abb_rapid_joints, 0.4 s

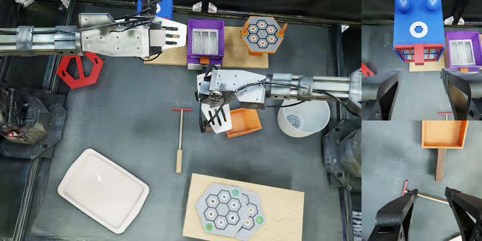R joints -6 19 0 -2 70 153, 50 -29 89, 3 -1 -100, -93 -37 -3, 37. L joints 9 1 2 39 84 -87, 187 121 256, 62 3 -78, 3 -100 -2, 49. Camera -225 24 916, 29 2 -96, 10 -99 1
T_ROB_R: MoveAbsJ [-6.5,19.1,0.1,-2.3,69.8,153.2], vmax, fine, tool0;
T_ROB_R: g_MoveTo 37.4;
T_ROB_L: MoveAbsJ [8.9,0.7,1.9,38.7,83.7,-86.5], vmax, fine, tool0;
T_ROB_L: g_MoveTo 48.6;

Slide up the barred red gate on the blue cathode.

T_ROB_R: MoveAbsJ [-4.9,18.9,4.6,-0.6,64.7,156.2], vmax, fine, tool0;
T_ROB_R: g_MoveTo 38.0;
T_ROB_L: MoveAbsJ [10.3,0.2,3.0,39.7,82.9,-87.4], vmax, fine, tool0;
T_ROB_L: g_MoveTo 48.3;
